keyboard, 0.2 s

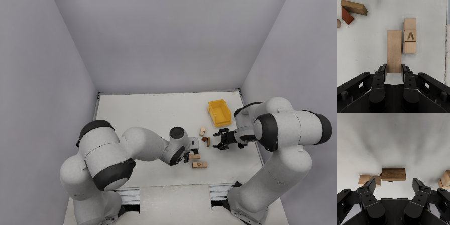R 311 1113 513, -69 71 13, -18 0 -98, 73. L 119 1086 401, 23 97 2, 4 1 -100, 28. Camera 1168, 1 84 55, 100 -1 0

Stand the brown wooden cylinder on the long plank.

R> a2 f5 w1 x1 L> x28
